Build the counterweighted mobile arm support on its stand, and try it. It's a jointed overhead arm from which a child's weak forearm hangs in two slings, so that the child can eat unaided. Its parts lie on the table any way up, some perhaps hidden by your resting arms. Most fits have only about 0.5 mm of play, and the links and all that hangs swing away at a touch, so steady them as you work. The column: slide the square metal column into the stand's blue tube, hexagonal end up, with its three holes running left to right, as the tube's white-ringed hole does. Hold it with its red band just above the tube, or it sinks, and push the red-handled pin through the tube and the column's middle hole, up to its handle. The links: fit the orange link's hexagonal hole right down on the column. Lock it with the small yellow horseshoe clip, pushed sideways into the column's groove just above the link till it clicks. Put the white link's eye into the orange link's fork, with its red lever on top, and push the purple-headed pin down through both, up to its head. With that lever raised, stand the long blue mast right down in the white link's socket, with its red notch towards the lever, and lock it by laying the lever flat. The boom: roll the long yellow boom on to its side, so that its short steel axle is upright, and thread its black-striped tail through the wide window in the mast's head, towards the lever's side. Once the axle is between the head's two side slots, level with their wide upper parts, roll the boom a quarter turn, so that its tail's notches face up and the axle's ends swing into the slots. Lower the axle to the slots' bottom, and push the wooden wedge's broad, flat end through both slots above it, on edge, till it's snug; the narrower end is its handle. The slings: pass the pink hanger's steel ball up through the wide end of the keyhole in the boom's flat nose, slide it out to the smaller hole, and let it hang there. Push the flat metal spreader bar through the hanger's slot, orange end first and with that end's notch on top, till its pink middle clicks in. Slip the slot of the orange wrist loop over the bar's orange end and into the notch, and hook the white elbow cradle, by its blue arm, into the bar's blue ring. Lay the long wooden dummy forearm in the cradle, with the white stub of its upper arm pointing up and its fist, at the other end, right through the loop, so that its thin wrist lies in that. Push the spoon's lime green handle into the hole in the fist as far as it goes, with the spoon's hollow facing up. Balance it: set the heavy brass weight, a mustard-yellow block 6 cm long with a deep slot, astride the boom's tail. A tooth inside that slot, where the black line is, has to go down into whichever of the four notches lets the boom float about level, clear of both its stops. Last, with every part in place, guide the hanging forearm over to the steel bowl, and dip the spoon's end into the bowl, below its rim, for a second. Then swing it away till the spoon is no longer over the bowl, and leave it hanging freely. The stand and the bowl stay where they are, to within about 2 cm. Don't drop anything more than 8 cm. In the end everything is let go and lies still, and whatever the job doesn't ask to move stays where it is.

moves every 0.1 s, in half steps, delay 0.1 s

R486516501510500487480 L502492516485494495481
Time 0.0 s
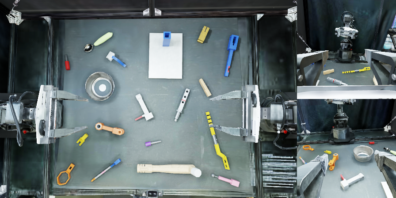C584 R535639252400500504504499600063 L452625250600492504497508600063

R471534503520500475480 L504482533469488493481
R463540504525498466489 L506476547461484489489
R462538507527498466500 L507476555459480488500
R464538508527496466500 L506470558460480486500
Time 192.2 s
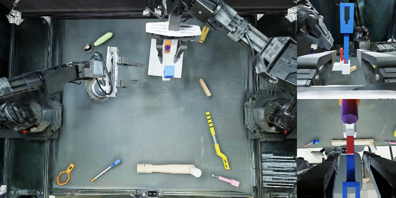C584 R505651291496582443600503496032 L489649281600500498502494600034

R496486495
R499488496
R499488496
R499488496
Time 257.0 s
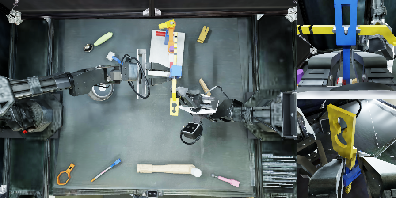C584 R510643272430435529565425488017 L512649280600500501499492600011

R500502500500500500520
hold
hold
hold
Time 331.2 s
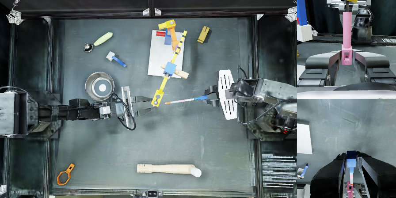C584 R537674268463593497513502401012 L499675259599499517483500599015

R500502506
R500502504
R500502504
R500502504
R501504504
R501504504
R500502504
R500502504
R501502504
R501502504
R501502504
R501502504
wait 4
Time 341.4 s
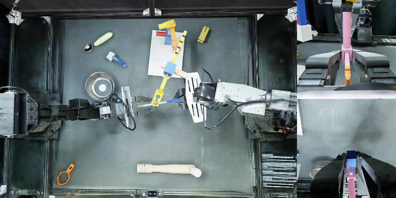C584 R513673265464593497515503401012 L499675259599499517483500599018

L500500500500500500521
hold
hold
hold
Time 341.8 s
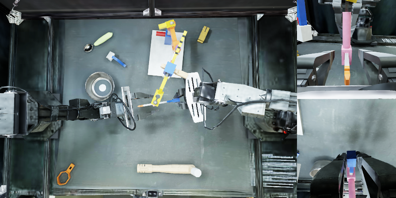C584 R513673265464593497515503401012 L499675259599499517483500599040

hold
L497500499
L493500498
L477502496
L458504493
L435502489
L423504485
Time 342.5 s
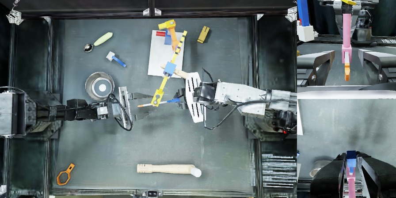C584 R513673265464593497515503401012 L496674259599498517483500599040

L418504487500500506500
L416504488502500510500
L420504493507502519500
L424504498513504527500
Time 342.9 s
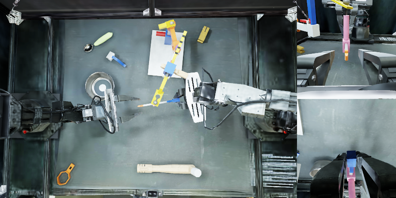C584 R513673265464593497515503401012 L483673257599500516484499599040

L434502507517504532500
L442502517518502536500
L455502527520500535500
L464500534522500534500
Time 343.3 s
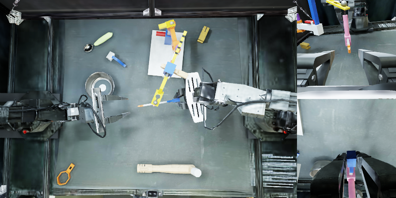C584 R513673265465593497515503401012 L474671257598514515487486598040

L475500540523498536500
L482496548523498536500
L497490553523498536500
L504488559523498536500
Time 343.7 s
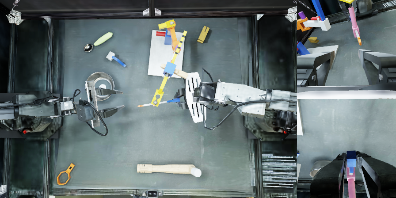C584 R513673265465593497515503401012 L470669263594531518492470595040

L507490562523498541500
L511490565521498541500
L511494565520500544500
L511496567518500545500
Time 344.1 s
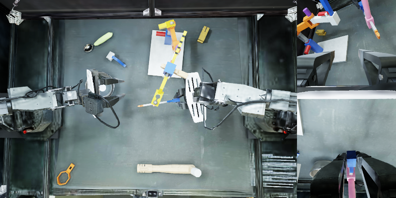C584 R513673265465593497515503401012 L471667273585548523500456590040

L508506564512500547500
L507510562508500548500
L502514559507500549500
L499518558507502549500
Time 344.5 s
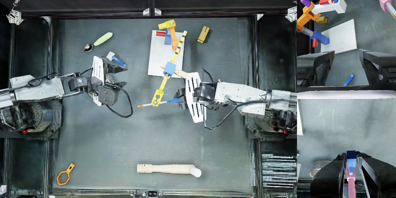C584 R513673265464593497515503401012 L473667283569567527515449585040

L494522556504502548500
L492526555501502547500
L486530551499502548500
L482534548498502548500
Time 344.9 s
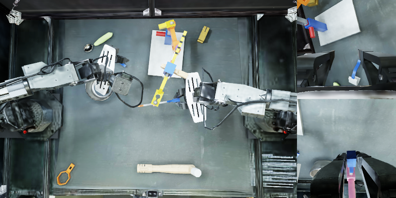C584 R513673265464593497515503401012 L472670291549583528532453582040

L478536543496502549500
L475538540493502548500
L470542538491502547500
L466544535491500547500
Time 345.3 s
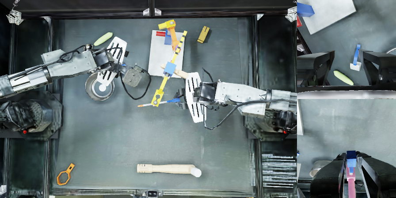C584 R513673265464593497515503401012 L468677297524594525546466582040

L464542529489500543500
L468538523491500536500
L471530520492500529500
L481520516493498520500
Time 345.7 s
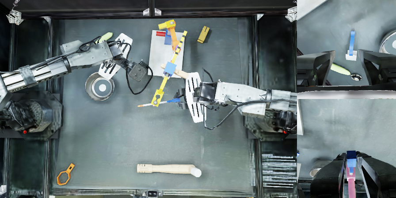C584 R513673265464593497515503401012 L463684301501598520553483583040

L484516513494498517500
L485514510495498515500
L485514510495500515500
L485512510494500513500
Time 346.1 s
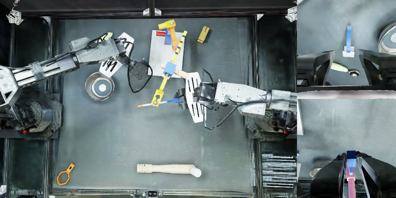C584 R513673265464593497515503401012 L461687302491598517555491583040

L483514511494498513500
L487508510497498510500
L490506506497498508500
L490506506497498508500
